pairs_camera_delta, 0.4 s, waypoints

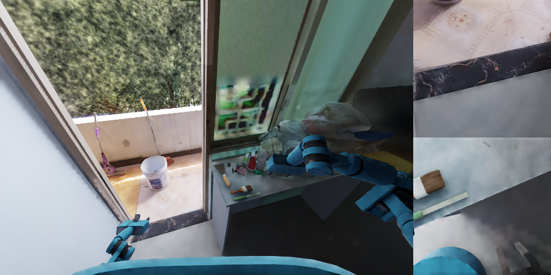R 339 170 669, 7 52 85, 99 8 -13, 72. L -420 535 914, -2 18 98, 100 0 2, 72. Base. Camera 742, -1 -82 -57

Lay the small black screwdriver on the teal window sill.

R: position x=+0 y=+0 z=+0 rotation rx=+0.1 ry=+0.0 rz=+0.0 | L: position x=+0 y=+0 z=+0 rotation rx=+0.0 ry=-0.1 rz=+0.0 | base forward=+19 left=+4 turn_left=+0.9
